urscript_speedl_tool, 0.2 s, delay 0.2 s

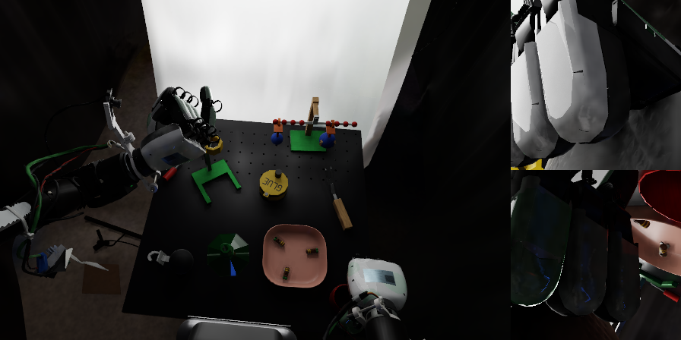R 190 712 128, -47 86 18, -34 1 -94, 62, tips 37 115 72, 39 29 79, 24 75 5, 40 72 -8, 55 71 -20. L -115 470 433, 24 13 96, 93 -30 -20, 49, tips 17 -109 82, 17 -34 85, 14 -73 18, 31 -74 7, 48 -74 -3. Camera 740, 1 86 51, 100 -1 0

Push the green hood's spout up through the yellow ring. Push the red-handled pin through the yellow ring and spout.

speedl(in_tool([-0.030, -0.006, -0.065, -0.03, 0.02, -0.11]), a=5) # right
rq_move(68) # right
set_thumb([0.000, 0.000, 0.000]) # right
set_index([0.000, 0.000, 0.000]) # right
set_middle([0.000, 0.000, 0.000]) # right
set_ring([0.000, 0.000, 0.000]) # right
set_little([0.000, 0.000, 0.000]) # right
speedl(in_tool([-0.035, -0.052, 0.010, 0.25, -0.23, -0.58]), a=5) # left
rq_move(109) # left
set_thumb([0.000, 0.000, 0.000]) # left
set_index([0.000, 0.000, 0.000]) # left
set_middle([0.000, 0.000, 0.000]) # left
set_ring([0.000, 0.000, 0.000]) # left
set_little([0.000, 0.000, 0.000]) # left
